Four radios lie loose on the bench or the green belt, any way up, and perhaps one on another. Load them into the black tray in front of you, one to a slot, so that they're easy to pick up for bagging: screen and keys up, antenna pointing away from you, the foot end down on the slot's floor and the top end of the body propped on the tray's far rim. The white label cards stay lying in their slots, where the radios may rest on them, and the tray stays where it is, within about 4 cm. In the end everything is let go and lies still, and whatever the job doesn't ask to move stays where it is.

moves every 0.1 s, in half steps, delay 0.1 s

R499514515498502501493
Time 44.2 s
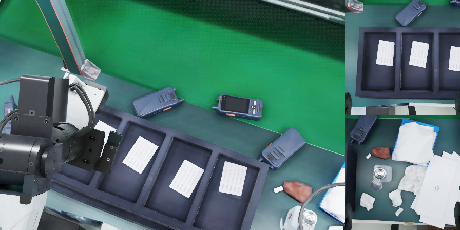C566 R582663267513588545594503467098 L461660315512588547595504469098

R496526529498504501493
R490556567495512504500
R485580593493518505500
R482596609491528505500
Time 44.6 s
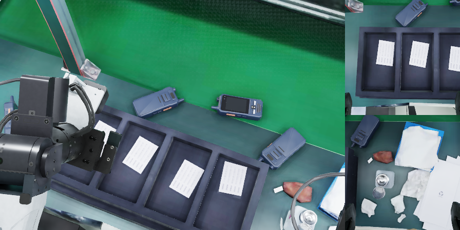C566 R581668274513588545594503467092 L461660315512588547595504469098

R482598609489536506500
R485584610494540502500
R485576612498542501500
R486574614502544499500
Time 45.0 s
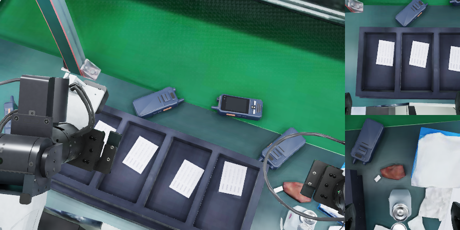C566 R577685294515591538590503456092 L461660315512588547595504469098

R487568622505546496500
R490564625511546494500
R491564627512546491500
R494568619514546491500
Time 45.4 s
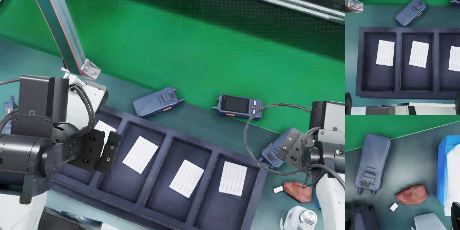C566 R573701312522592532580501441092 L461660315512588547595504469098

R496572617517546489500
R502560587517540489500
R506546564517532489500
R509518542516524490500
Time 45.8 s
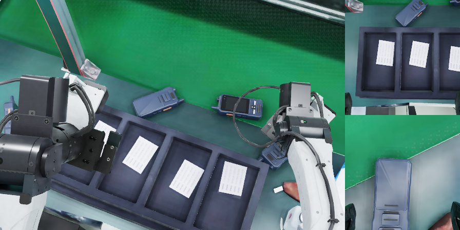C566 R570717327531590529568500427092 L461660315512588547595504469098

R507502531514516493500
R503490526511510494500
R499488522509506495500
R499488520507504495500
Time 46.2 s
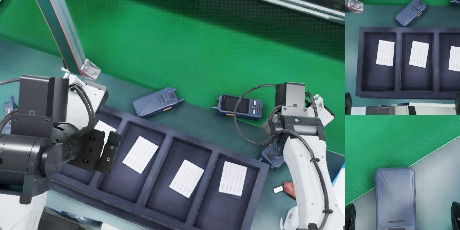C566 R572720330535589530563502422092 L461660315512588547595504469098

R498490518507504495500
R496490518507502495500
R496490518507502495500
R496490518507502495500
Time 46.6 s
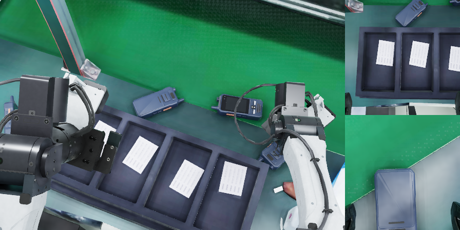C566 R572720330536588530562502422092 L461660315512588547595504469098

R496490518507502495500
R496490518505502496500
R496490518505502496500
R496490518507502495500
R495490517505502496500
R495490517505502496500
R501506521505498496500
R507522525505496496500
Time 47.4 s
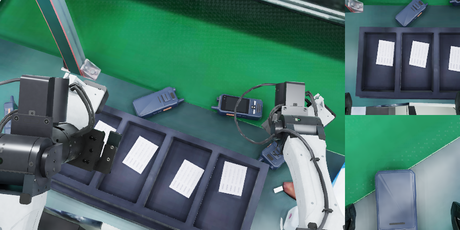C566 R572720330536588530562502421092 L461660315512588547595504469098

R511554524503494497500
R516586513497494497500
R513592502491494499500
R514580497491496499500
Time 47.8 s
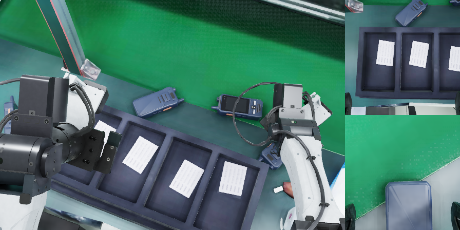C566 R573727335536586535564505423092 L461660315512588547595504469098

R511548502
R506526506
R504516505
R502512506
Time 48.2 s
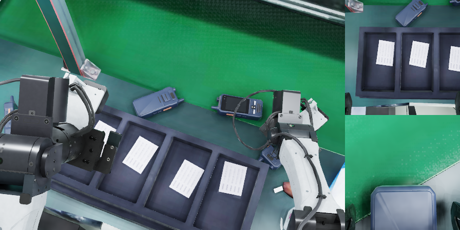C566 R574734335536587533565502424092 L461660315512588547595504469098

R502510506
R502510506
R502510506
R502510506
R502510506
R502510506
R504508505
R501502504
